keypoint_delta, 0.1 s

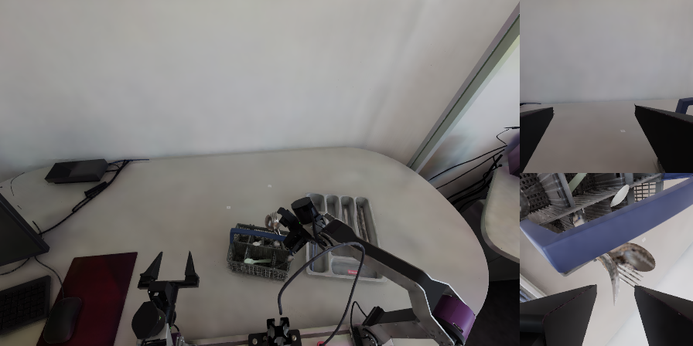R 78 706 390, -39 74 55, -71 -62 33, 39. L -269 683 271, -3 -3 100, 100 2 3, 87. Camera 906, -1 75 66, 100 2 0

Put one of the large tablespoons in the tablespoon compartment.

R496510508496496502503501499
